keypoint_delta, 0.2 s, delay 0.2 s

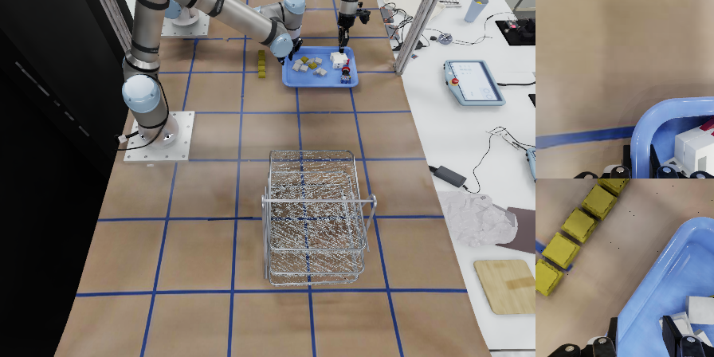R 76 916 1120, -4 97 22, 82 -9 57, 42. L 343 967 1249, -1 96 -26, -2 -26 -96, 16. Camera 988, -1 87 49, 100 1 0

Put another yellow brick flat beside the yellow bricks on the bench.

R587478590537500415516512450 L500500500500504515499496485
